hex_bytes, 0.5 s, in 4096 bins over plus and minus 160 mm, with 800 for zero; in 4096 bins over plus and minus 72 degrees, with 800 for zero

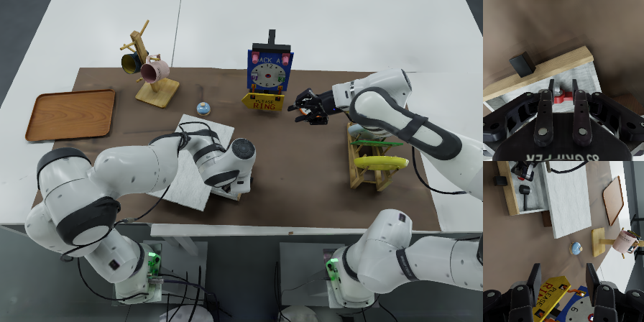R 174 836 591, -76 64 14, -57 -75 34, 48. L -35 1102 445, -11 99 8, -64 -1 -77, 28. Camera 1145, 0 90 44, 100 0 0

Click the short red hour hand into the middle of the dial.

80080080080080080074C7FC801802802801800AE6
